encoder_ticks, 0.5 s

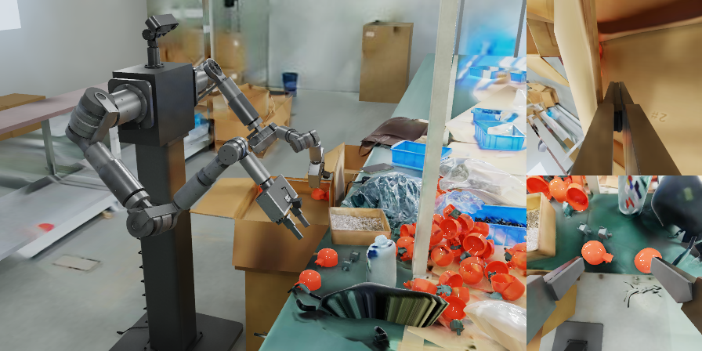R joints 144 -76 -96 -84 17 97 3, 666 -350 429, 64 3 -77, 4 -100 -1, 73. L joints -129 -87 144 -74 -13 121 -49, 529 386 281, -5 51 -86, 8 -86 -51, 0. Camera 1031 -1676 1093, -32 88 -34, 94 34 0
3687,1186,952,1093,2242,3147,2083,73,583,1061,3683,1201,1905,3424,1490,0

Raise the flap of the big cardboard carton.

3774,1105,901,1409,2171,2925,2106,56,565,1208,3436,958,1722,3490,1601,0
